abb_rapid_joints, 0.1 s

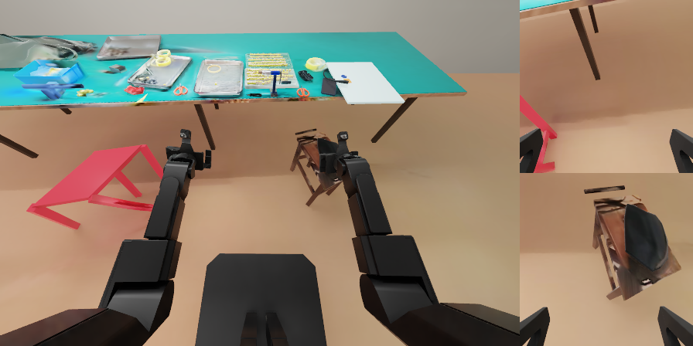R joints -8 10 1 -86 -2 1 49, 600 -270 73, 71 -8 -70, 2 -99 13, 85. L joints 6 -9 -1 87 0 0 -35, 612 271 94, 85 9 -52, 1 -99 -16, 99. Torso joints 60. Base. Camera 220 24 596, 51 -1 -86, 0 -100 2
T_ROB_R: MoveAbsJ [-8.3,9.6,1.0,-86.2,-2.3,1.4,49.3], vmax, fine, tool0;
T_ROB_R: g_MoveTo 85.0;
T_ROB_L: MoveAbsJ [6.2,-8.7,-0.6,87.0,-0.2,0.5,-35.1], vmax, fine, tool0;
T_ROB_L: g_MoveTo 99.0;
Set_torso [60.0];
Set_base [0.0,0.0,0.0];

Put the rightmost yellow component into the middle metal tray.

T_ROB_R: MoveAbsJ [-11.6,10.1,0.7,-87.8,-4.2,2.4,60.8], vmax, fine, tool0;
T_ROB_R: g_MoveTo 71.2;
T_ROB_L: MoveAbsJ [6.2,-8.7,-0.6,87.4,-0.2,0.5,-35.7], vmax, fine, tool0;
